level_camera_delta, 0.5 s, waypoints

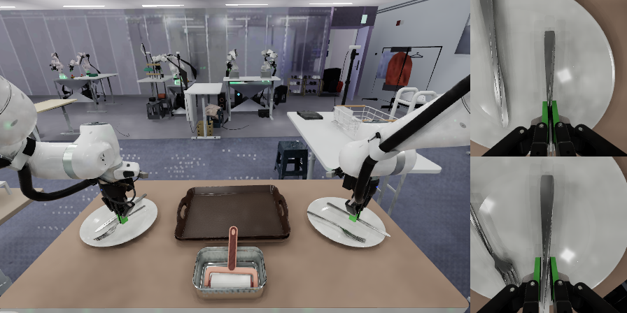R 418 530 600, 0 100 0, 83 0 55, 14. L -397 525 590, -1 100 0, 91 0 -42, 6. Camera 573, 0 44 90, 100 1 0

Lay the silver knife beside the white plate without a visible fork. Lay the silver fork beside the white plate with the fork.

R500488498500500500486 L501490499500500500494
